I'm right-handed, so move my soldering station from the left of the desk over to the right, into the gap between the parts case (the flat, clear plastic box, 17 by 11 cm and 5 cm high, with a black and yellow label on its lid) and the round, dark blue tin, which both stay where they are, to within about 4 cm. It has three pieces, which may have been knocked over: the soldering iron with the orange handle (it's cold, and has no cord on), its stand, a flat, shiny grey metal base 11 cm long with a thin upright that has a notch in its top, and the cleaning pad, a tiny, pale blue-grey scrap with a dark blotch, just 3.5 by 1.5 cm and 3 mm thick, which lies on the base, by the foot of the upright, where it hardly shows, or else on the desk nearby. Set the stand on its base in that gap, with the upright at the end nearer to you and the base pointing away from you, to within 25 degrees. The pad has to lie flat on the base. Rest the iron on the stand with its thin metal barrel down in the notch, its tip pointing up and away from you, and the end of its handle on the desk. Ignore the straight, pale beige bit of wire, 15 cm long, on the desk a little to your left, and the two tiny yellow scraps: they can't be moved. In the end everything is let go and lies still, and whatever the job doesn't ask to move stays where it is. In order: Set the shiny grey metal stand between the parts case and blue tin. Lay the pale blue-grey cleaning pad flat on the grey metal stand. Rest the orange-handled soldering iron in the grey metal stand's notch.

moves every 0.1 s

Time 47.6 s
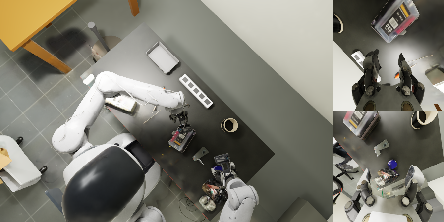C583 R572757208492594533597500523099e540706116 L519781272518594470403511476049e432709306

L481498540507509501500
L485498533507506502500
L486499531507506502500e502461493
L484499530506509501500
L480499538507510502500
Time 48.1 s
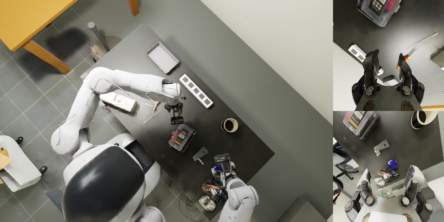C583 R572757208492594533597500523099e540706116 L511781287512597477401510493049e432687305

L487499525504506501500e500480494
L488503525505506501505
L485506528505510502505
L482509531505510502500
L484514529505509501500e502494497
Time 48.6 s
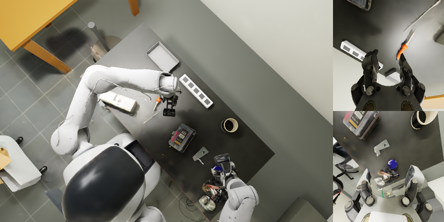C583 R572757208492594533597500523099e540706116 L503784301506598483401508511054e430683305

L484519527504510501500e507493494
L483519530506511503500
L485522527506510502500
L488524521505509502500
L489522516503508502500e510505496
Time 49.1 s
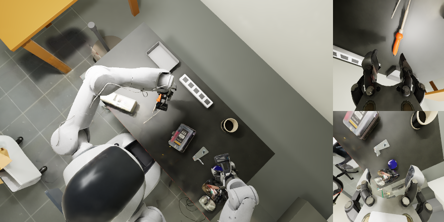C583 R572757208492594533597500523099e540706116 L496795313501600491405504529054e433684303

L492518513503506501500e509503495
L493511511503504501500
L495509508502503501500
L497508507501503501500
L497508506501503500500
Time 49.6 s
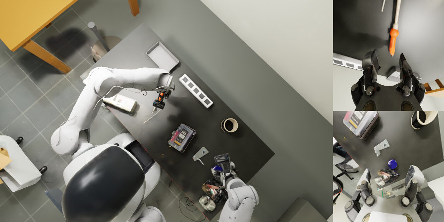C583 R572757208492594533597500523099e540706116 L494800318499600494407501537054e436686302

L497507506501502500500
L497506505501502500500
L498505505
L498504504501501500500
L498504504501502500500
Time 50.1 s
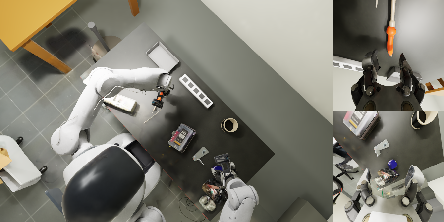C583 R572757208492594533597500523099e540706116 L492803320499600496408500540054e436687303

L499504503
L499503502
hold
hold
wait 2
L500510500500501500500
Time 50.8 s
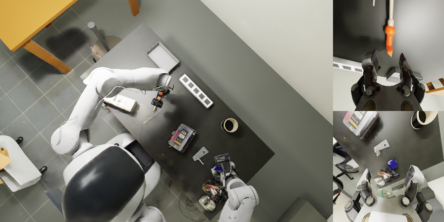C583 R572757208492594533597500523099e540706116 L492805321499600496409501541054e436688303

L499519499
L498517498501501501500
L499514499
L501513500
L500513499
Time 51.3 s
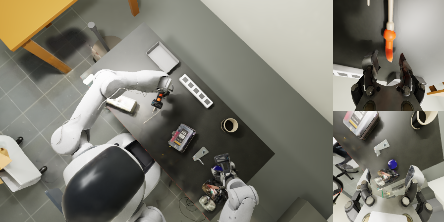C583 R572757208492594533597500523099e540706116 L492812320498600497409499542054e438694302

L500510499
L500507500
L501506500
L501506500
L501506500
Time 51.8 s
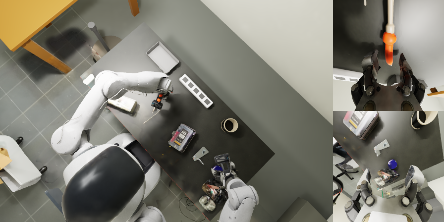C583 R572757208492594533597500523099e540706116 L491816320498600497409499542054e439696302

L501506500
L501505500
L500503500
hold
L501500500500501500460
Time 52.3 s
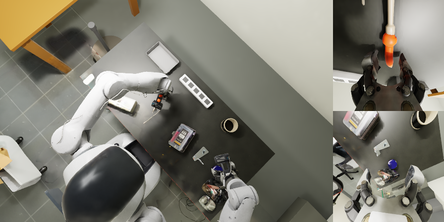C583 R572757208492594533597500523099e540706116 L491818320498600497409499542048e439698302

L501500500500501500460
L500500500500500500460
L500500500500500500479
L500500500500500500479
L500500500500500500479
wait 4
L501483499498497500490
